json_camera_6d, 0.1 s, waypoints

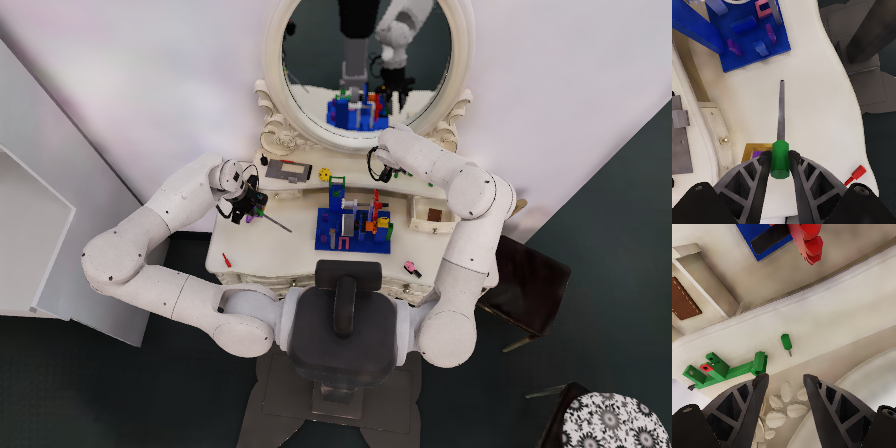R 202 -191 1278, 18 8 98, -85 -50 19, 33. L -238 -41 1187, 20 35 91, -32 91 -28, 15. Camera 1242, 1 -47 -88
{"right": {"position": [0.202, -0.191, 1.278], "rotation": [-0.501, 0.865, 0.019, -0.847, -0.495, 0.194], "gripper": 0.033}, "left": {"position": [-0.238, -0.041, 1.187], "rotation": [0.927, 0.235, -0.292, -0.318, 0.905, -0.282], "gripper": 0.015}}

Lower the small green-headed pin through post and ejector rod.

{"right": {"position": [0.203, -0.187, 1.296], "rotation": [-0.434, 0.901, 0.024, -0.885, -0.431, 0.177], "gripper": 0.033}, "left": {"position": [-0.247, -0.053, 1.178], "rotation": [0.934, 0.271, -0.233, -0.328, 0.909, -0.257], "gripper": 0.000}}
